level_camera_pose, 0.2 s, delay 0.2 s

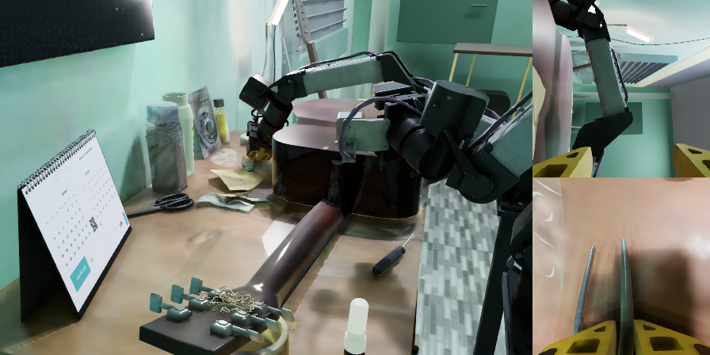R -26 418 1227, -35 85 40, 94 30 17, 10. L 190 187 799, -23 -16 96, -9 -98 -18, 49. Camera 433, 0 36 93, 100 -1 0
R494604557465585540594530517010 L547547450477484596491402482049

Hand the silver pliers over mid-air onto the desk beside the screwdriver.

R494606557467586539594529516000 L551539449482474595504403474051
